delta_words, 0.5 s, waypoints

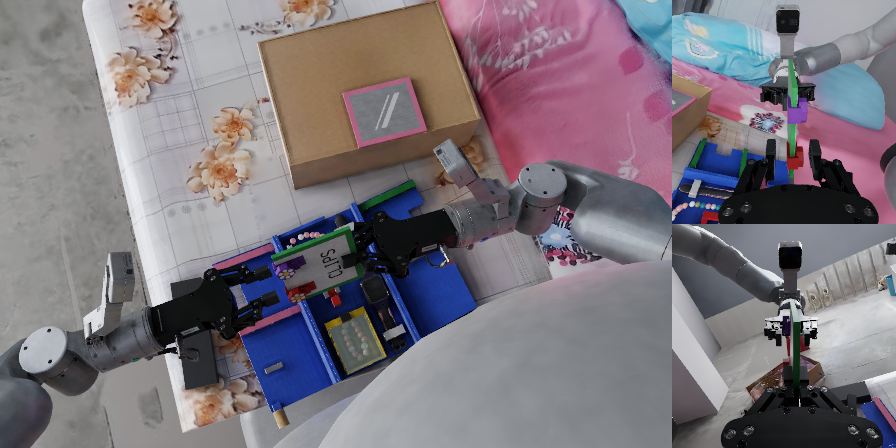R 16 752 165, -95 -9 -30, -31 38 87, 5. L -89 756 127, 94 -6 35, 30 -37 -88, 31. Camera 1026, 0 96 26, 100 0 0

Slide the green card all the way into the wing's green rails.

R right 0 tipaway 0 close 5 L right 28 down 1 away 9 tipnear 1 close 1
